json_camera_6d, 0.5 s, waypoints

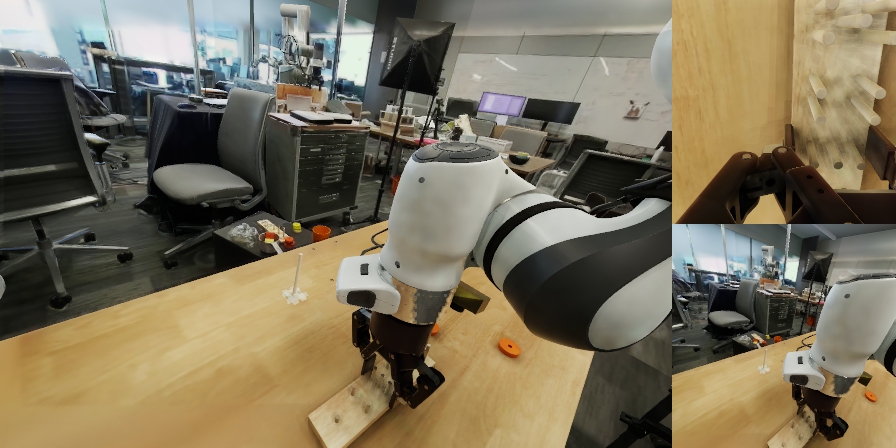R 67 237 403, -12 88 46, 61 43 -66, 54. Camera 399, 12 -89 -45
{"arm": {"position": [0.067, 0.237, 0.403], "rotation": [0.781, -0.205, 0.590, 0.614, 0.428, -0.663], "gripper": 0.054}}

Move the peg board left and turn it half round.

{"arm": {"position": [0.053, 0.233, 0.406], "rotation": [0.765, -0.203, 0.611, 0.632, 0.422, -0.650], "gripper": 0.013}}
